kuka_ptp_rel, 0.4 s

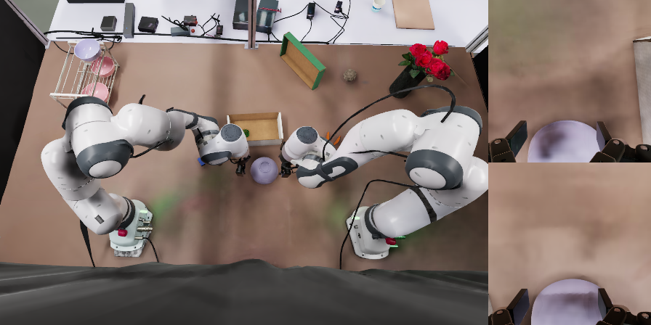R joints 24 10 29 -151 -7 167 148, 243 -142 56, 1 13 -99, -100 -4 -1, 80. L joints -43 20 -21 -132 11 157 -153, 239 26 64, 2 -12 -99, 99 -14 4, 80. Camera -147 4 1219, 32 2 -95, 3 -100 -1

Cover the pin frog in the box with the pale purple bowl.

R: PTP_REL {A1 0.54, A2 -0.02, A3 -0.48, A4 -0.02, A5 0.48, A6 0.04, A7 -0.39}
R: GRIP(80.1)
L: PTP_REL {A1 -1.68, A2 -0.23, A3 1.51, A4 0.08, A5 -0.53, A6 -0.23, A7 0.00}
L: GRIP(80.0)
